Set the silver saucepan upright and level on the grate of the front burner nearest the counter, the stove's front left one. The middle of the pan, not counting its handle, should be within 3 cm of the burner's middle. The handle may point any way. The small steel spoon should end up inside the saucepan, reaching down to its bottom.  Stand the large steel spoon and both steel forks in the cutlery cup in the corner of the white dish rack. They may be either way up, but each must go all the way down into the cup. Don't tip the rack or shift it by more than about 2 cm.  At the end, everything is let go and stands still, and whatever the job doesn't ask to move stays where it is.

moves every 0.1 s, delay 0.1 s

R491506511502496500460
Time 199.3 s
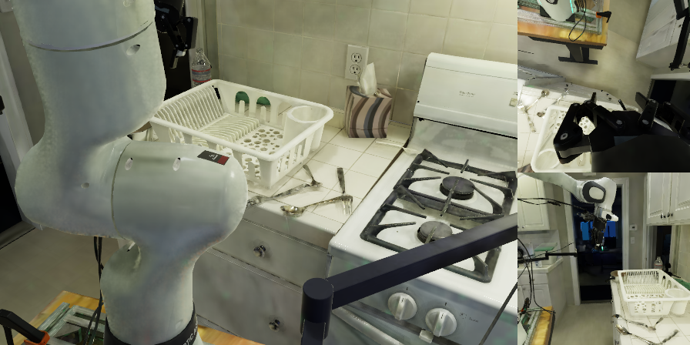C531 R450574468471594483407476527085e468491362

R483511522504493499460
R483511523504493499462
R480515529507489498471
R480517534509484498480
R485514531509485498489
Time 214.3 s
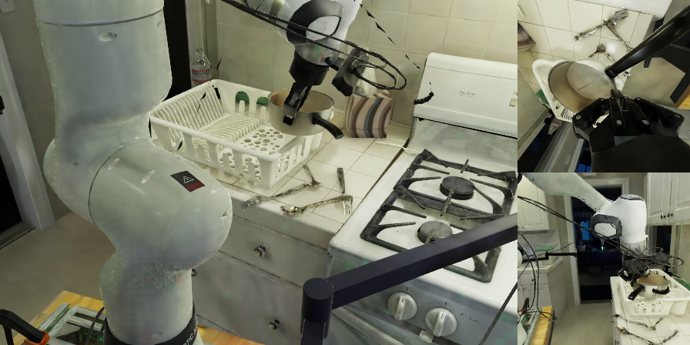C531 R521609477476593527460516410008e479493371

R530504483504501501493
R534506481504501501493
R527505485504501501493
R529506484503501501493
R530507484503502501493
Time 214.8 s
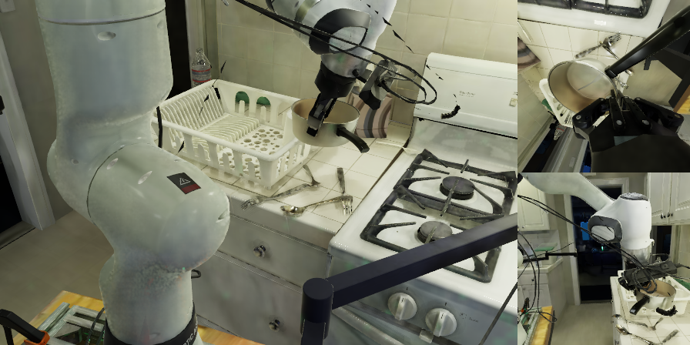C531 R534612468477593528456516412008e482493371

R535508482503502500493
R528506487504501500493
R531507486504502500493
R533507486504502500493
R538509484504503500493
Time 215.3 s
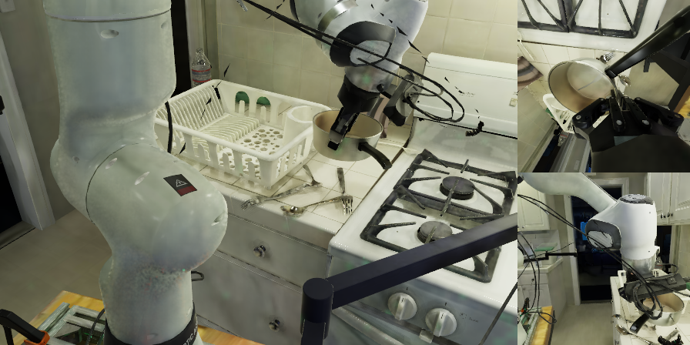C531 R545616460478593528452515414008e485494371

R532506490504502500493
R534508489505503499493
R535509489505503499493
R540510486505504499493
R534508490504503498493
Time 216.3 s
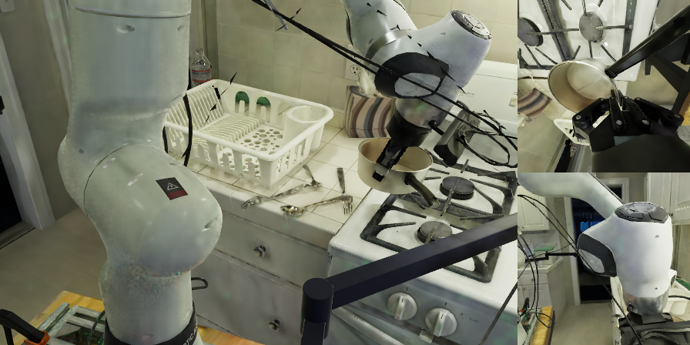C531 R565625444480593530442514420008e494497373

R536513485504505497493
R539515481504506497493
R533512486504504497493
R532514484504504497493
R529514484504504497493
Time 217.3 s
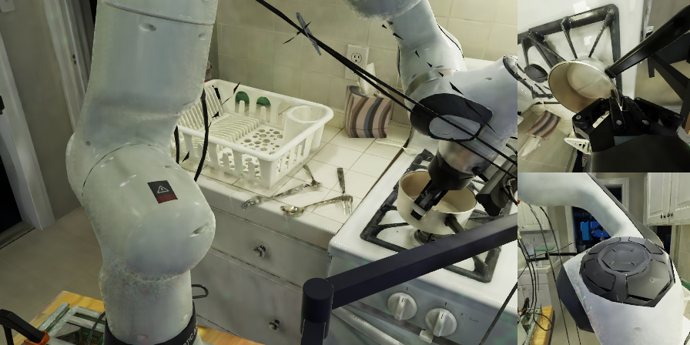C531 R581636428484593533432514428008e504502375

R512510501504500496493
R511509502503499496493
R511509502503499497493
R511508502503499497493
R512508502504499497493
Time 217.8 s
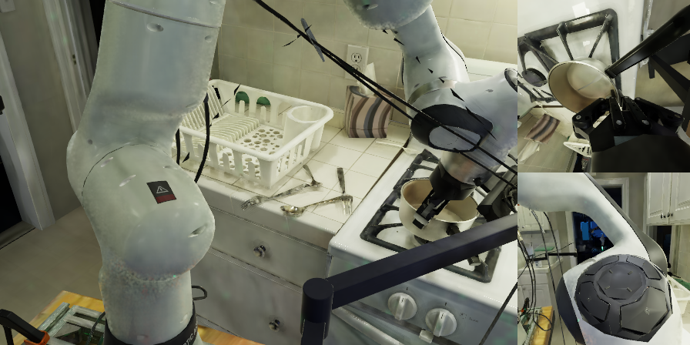C531 R582640426484593533432514428008e507503376

R512506502504500496493
R512503502504500496493
R511500503504500496493
R510500503503499497493
R509500503503499497494
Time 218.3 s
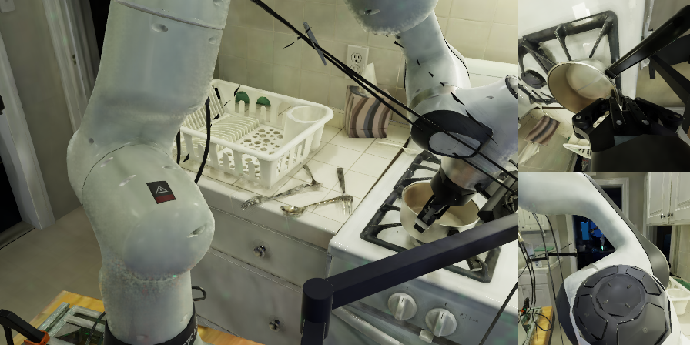C531 R583642426485593533432514429007e508504376

R509500503503499497493
R508500503503499497494
R505500503502500498494
R502499503
R500499502
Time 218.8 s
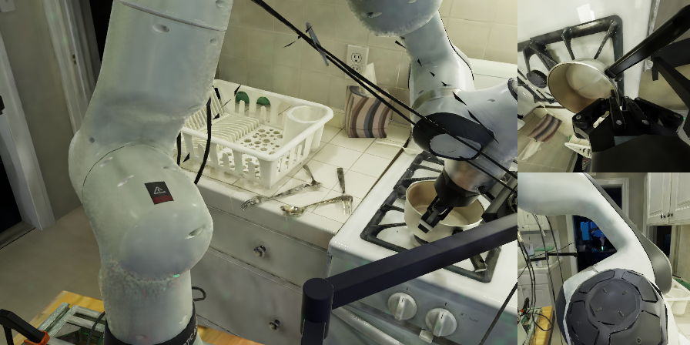C531 R585642426487593536432518429007e509505376

hold
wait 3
R502497505
R504495509501500500494
R504494511
R504497512
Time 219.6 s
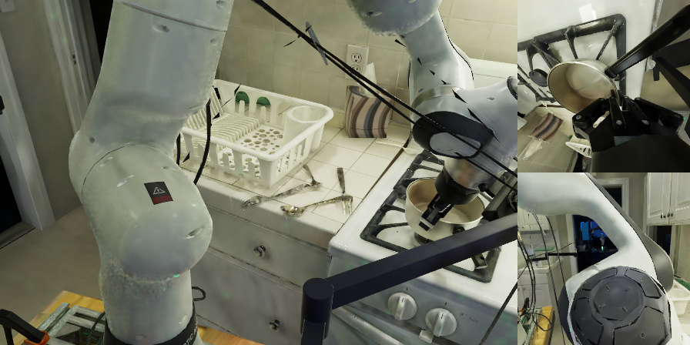C531 R586641428488592536433519428007e509505376

R503500511
R503503510
R503504511
R502504509
R501504507
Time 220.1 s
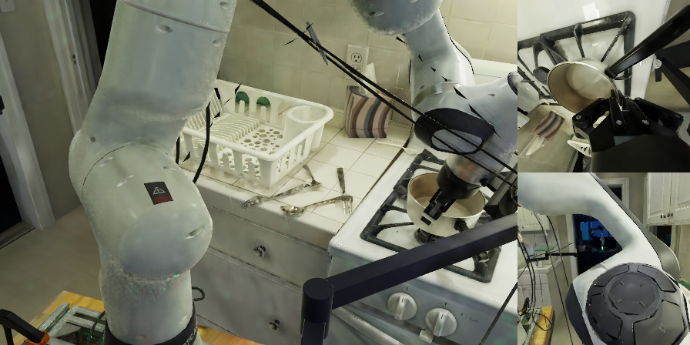C531 R588641431488592537434521428007e510505377

R499505505
R499504504
R498503503
R499501503
R499500503
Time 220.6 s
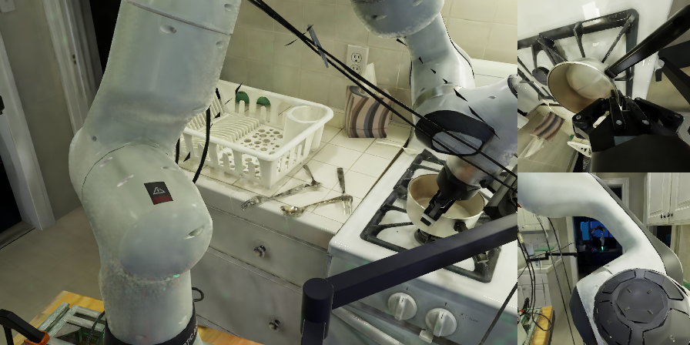C531 R588642432488592537434520428007e511506378

R499500503
R499500503
R498501503
R498501502
hold
hold
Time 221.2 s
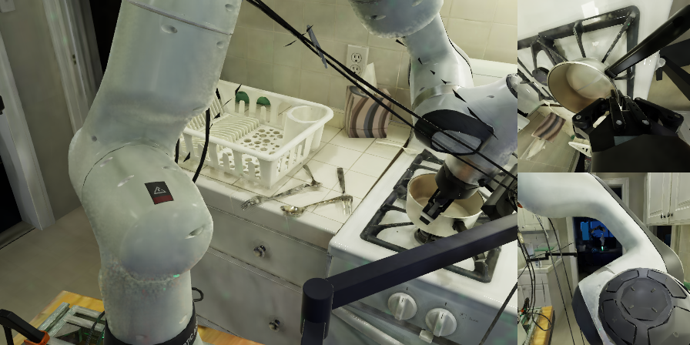C531 R588642433488592537433519429007e511507378

R500500498
R500499497
R500499498
hold
hold
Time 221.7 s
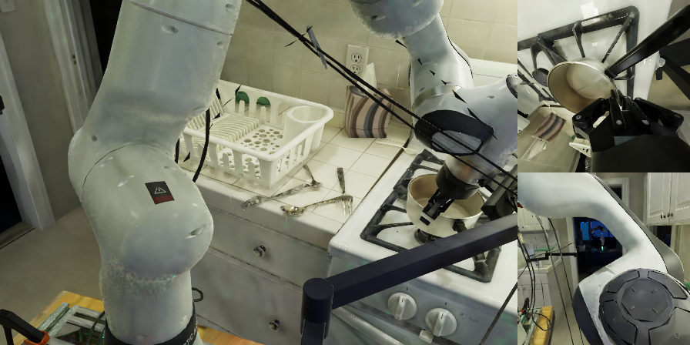C531 R588642433488592537432519429007e511507378

hold
hold
hold
hold
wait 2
R500500499500500500531
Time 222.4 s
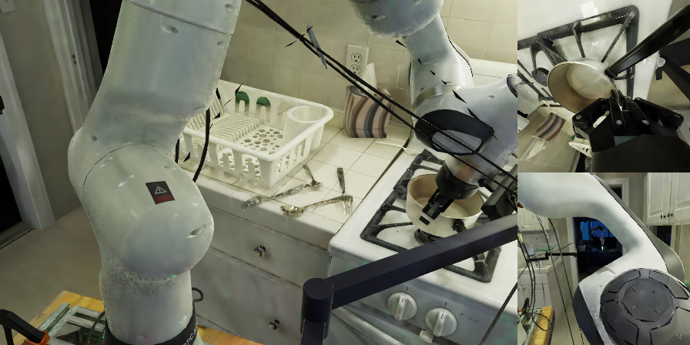C531 R588642433487592537432519429007e511507378

R500500499500500500531
R500500499500500500529
R498501499500500500520
R497502498500500500511
R497502498
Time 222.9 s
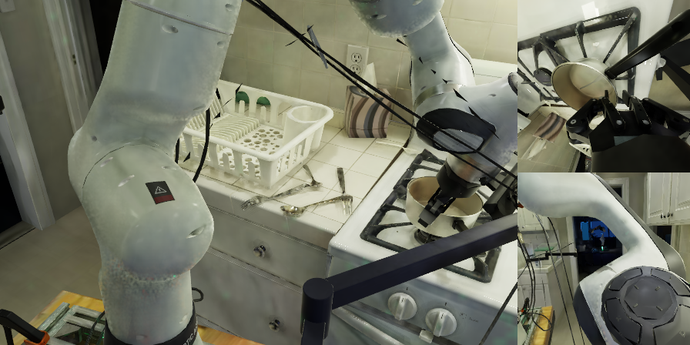C531 R589642433488592537432519429036e511507378

R497502498
R497502498
R497502498
R498501499
hold
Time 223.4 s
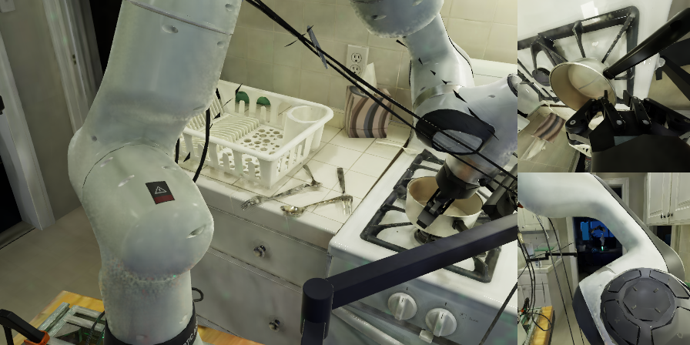C531 R588642433487592537432519429037e511506378

hold
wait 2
R501483496499501499500
R502467492
R496463504493508498500
R487465517489515498500
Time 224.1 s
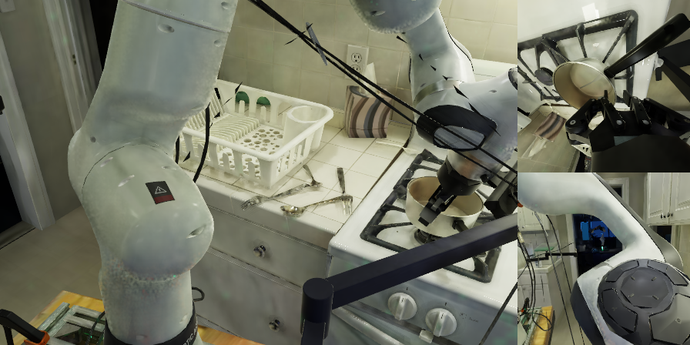C531 R589638432489593536432519429037e509505378

R484477519490513499500
R480486528489515497500
R482492530488517496500
R488496523489516496500
R487497529490517496500
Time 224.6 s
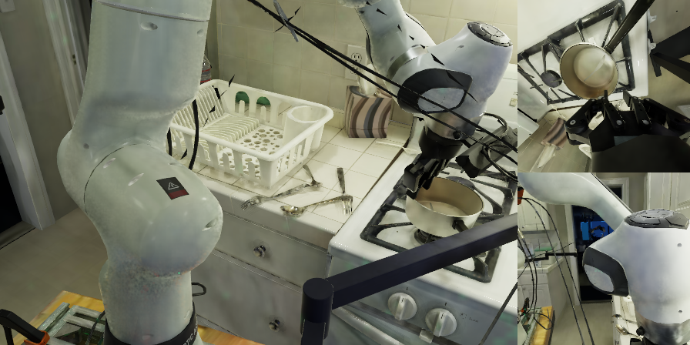C531 R582630442496597523421511440037e500501378

R487498532490518496500
R490498530491517496500
R489500535491517495500
R491501540491518495500
R492503542492518495500
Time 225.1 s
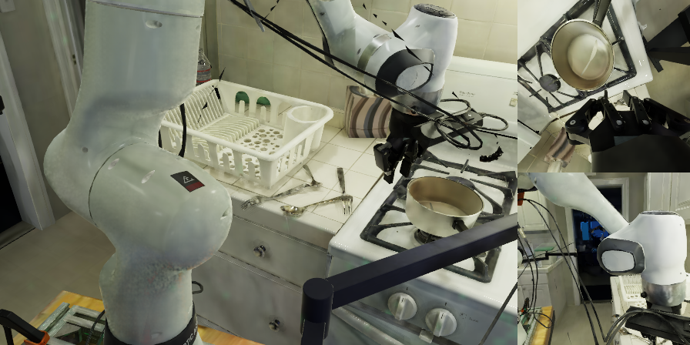C531 R574628453502599512411507456037e496501383

R492508545492518496500
R492512546492517498500
R492515546492517498500
R497513537493514499500
R497516537494513499500
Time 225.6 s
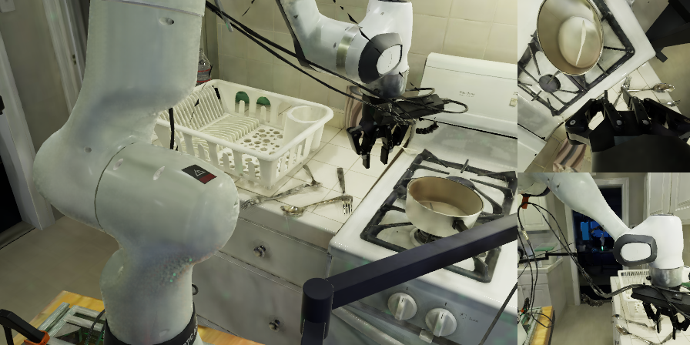C531 R567630467506600505404507472037e494503390

R497518538495514499500
R494520542495515499500
R496518537495512499500
R495522538496511500500
R495525538496511501500
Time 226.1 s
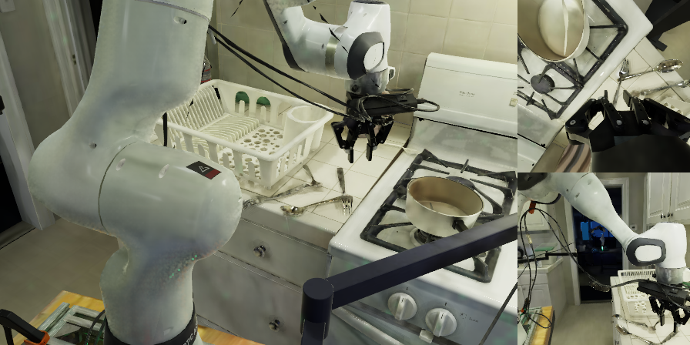C531 R562634480505600501401505487037e494509399

R494527538497511501500
R494527536498510502500
R494527532499509502500
R495526526500508503500
R496523521500507503500
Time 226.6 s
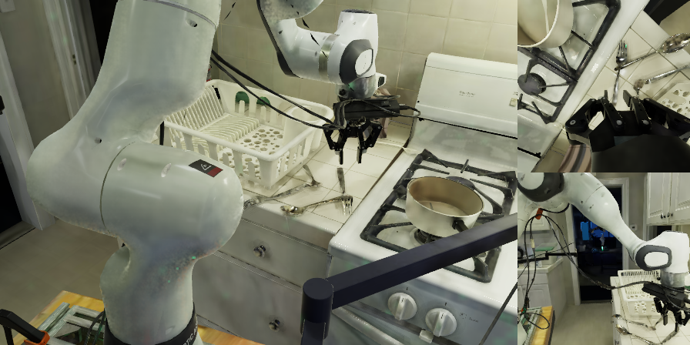C531 R559642489504600499400504497037e495516407

R497520519500506503500
R497517517500505502500
R497516516500505502500
R497515515500504502500
R497515515501504502500
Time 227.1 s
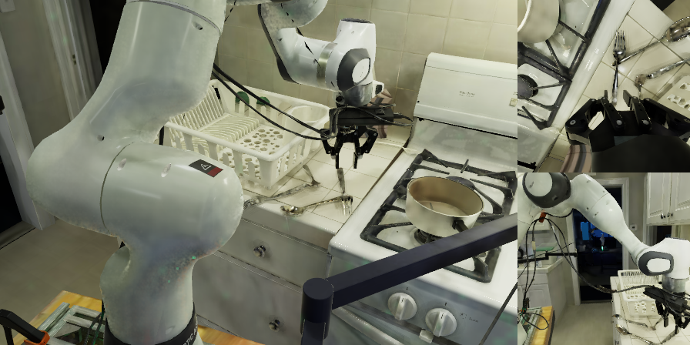C531 R557647492502600499400502502037e496520410

R497515515501504502500
R498513514501504502500
R500511513501503501500
R501509511
R501508511
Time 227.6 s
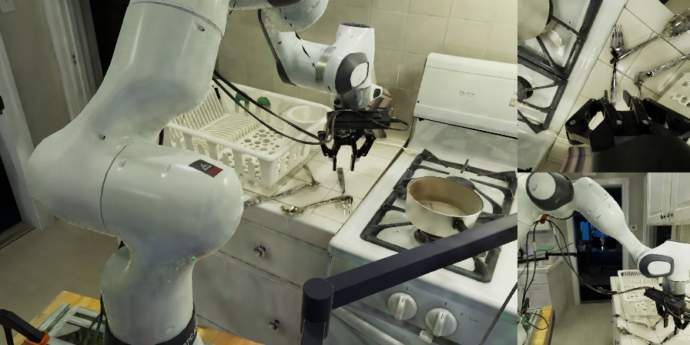C531 R556649494500600499400500503037e496522412

R501508510
R501507510
R501507509
R501506506
R501503504
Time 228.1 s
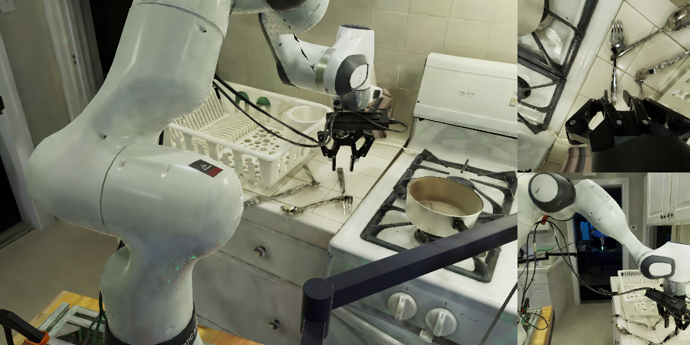C531 R556650495500600500400500505037e497523413

hold
hold
R500498499
R499498498
R499499498
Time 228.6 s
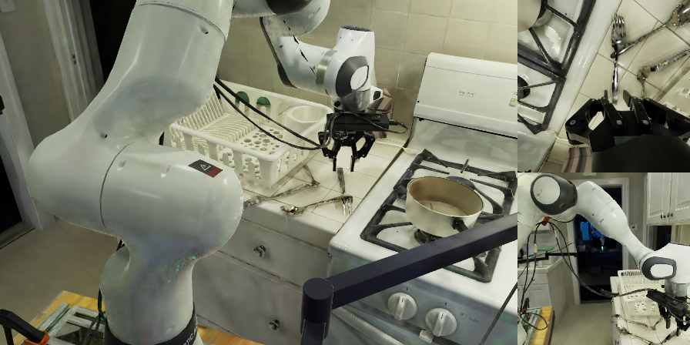C531 R557651497500600500400500505037e497524414

R498499498
R498499498
R498499498
R499499498
R499499498
R499499498
R499499498
R499499498
R499499498
R499499498
R499499498
R499499498
R499502498
R499505498
R499507499
R500508500
R501510502
R502512503
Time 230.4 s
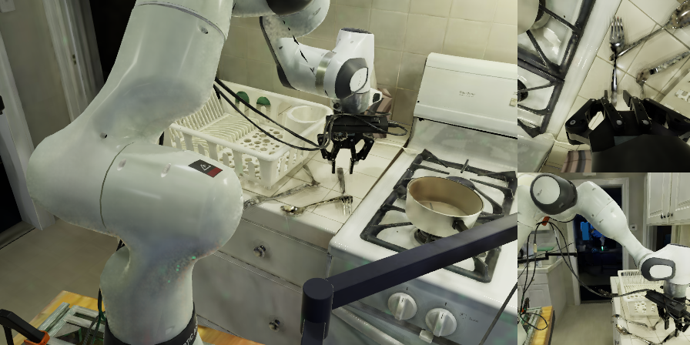C531 R556652495499600499400500505037e497524414

R502514504
R503514505
R504514506
R505514506
R505514507
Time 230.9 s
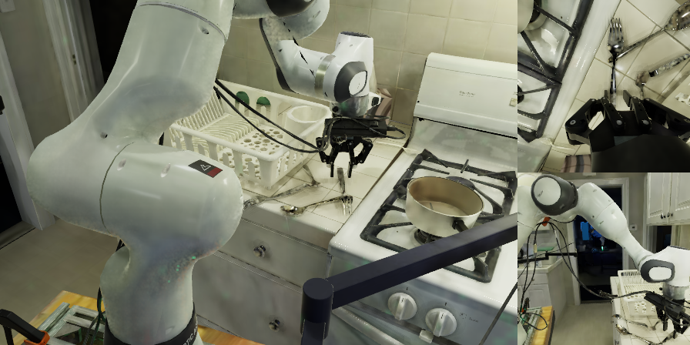C531 R555654494499600498400499505037e498525414

R506514508
R506515508
R506515509
R506515509
R506515509
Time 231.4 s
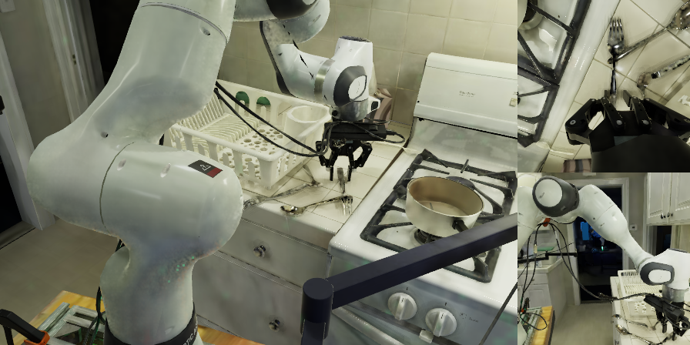C531 R555657494498600498400499506037e498526415

R507513509
R507512509
R500500500500500500500
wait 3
R500500500500500500464
R500500500500500500464
